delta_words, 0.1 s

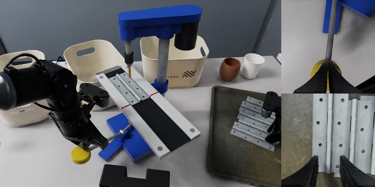R 385 556 422, -22 96 15, 52 -2 85, 30. L -139 475 335, 7 99 10, 84 0 -55, 0. Camera 597, 0 68 74, 100 0 0

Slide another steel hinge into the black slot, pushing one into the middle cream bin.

R right 3 down 20 away 3 tipaway 1 tipright 1 open 1
